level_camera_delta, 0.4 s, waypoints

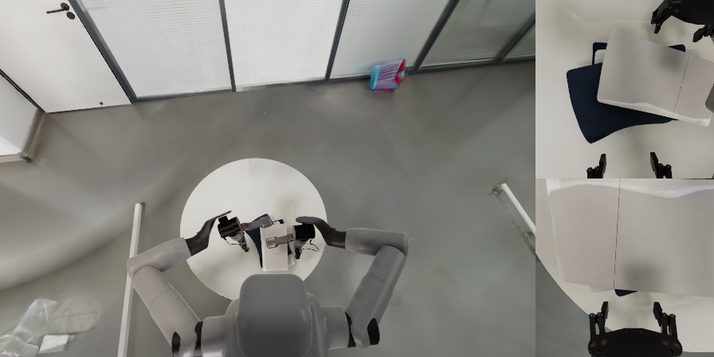R 136 1239 291, -4 100 -1, -10 1 99, 71. L -107 1206 315, 16 99 5, 33 -1 -94, 71. Camera 1321, 0 88 48, 100 0 0

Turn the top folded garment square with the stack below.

R497482484500504502500 L533504508498520509500
